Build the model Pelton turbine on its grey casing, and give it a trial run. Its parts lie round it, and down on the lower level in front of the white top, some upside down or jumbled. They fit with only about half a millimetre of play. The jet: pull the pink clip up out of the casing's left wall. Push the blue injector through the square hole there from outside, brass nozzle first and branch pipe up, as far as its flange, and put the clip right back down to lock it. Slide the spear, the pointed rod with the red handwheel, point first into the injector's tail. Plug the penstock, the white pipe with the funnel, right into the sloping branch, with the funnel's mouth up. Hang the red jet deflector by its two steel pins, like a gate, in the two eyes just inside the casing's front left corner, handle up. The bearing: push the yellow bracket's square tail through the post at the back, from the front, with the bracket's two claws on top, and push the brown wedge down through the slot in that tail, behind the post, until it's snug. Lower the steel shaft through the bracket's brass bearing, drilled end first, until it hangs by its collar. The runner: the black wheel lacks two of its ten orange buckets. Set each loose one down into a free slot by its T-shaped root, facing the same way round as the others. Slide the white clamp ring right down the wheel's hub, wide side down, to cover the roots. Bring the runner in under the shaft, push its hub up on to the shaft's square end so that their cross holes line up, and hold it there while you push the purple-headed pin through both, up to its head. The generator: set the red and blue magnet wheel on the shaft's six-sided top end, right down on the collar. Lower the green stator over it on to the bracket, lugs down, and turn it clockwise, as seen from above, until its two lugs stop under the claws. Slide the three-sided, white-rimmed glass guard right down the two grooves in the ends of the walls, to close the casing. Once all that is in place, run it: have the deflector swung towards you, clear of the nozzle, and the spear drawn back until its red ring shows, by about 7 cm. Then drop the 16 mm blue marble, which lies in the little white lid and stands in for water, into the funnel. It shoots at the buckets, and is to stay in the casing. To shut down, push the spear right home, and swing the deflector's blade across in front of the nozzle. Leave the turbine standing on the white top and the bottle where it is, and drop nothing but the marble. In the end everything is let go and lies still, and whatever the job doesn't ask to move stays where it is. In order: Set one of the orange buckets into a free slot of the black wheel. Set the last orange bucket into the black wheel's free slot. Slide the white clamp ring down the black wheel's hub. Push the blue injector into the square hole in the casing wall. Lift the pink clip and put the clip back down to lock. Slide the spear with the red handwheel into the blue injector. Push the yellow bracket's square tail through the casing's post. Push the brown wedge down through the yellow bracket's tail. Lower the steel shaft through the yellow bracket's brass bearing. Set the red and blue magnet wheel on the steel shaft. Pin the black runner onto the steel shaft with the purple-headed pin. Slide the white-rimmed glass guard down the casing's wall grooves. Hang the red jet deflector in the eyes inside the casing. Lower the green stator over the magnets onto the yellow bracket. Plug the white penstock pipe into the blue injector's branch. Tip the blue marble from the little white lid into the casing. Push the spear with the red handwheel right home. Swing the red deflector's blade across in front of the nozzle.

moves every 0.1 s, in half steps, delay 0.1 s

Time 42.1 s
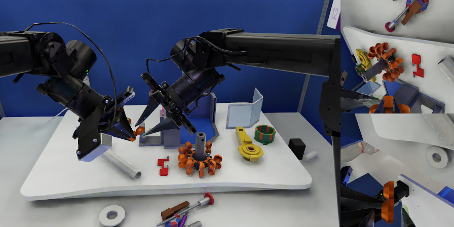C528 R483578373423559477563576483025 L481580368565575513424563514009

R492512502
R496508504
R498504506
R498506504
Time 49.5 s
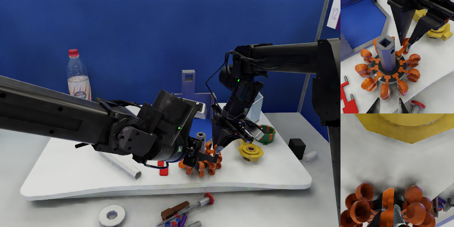C528 R530607394464593489529500404011 L511591375542559569586499448020

hold
hold
R498502502
R496504502
R496504502
hold
hold
R500502502
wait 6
R500502502
R500504502500498502490
R500504502
R500504500
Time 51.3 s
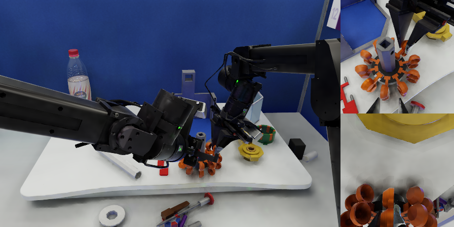C528 R530608394464593489529500404011 L511591375542559569586499448020

hold
R500504498
R498504498
R498504498
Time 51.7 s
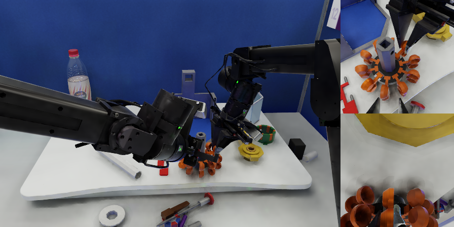C528 R530608394464593489529500404011 L511591375542559569586499448020

R500504498
R500504498
R498504498
R498506498
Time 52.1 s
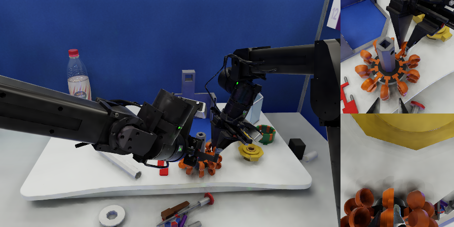C528 R530609394464593489529500404011 L511591375542559569586499448020

R500506498
R500508498
R500506498
hold
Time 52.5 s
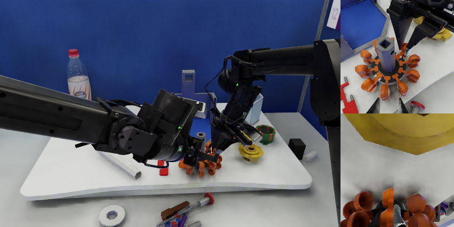C528 R530610394464593489529500404011 L511591375542559569586499448020

hold
hold
hold
R500500498
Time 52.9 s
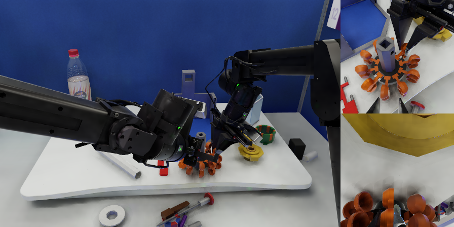C528 R530610394463592489529500404011 L511591375542559569586499448020

R500500500
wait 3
R502500494500514500490 L475490488
R503500490500528500490 L449480475
R500500492500526500490 L457488477
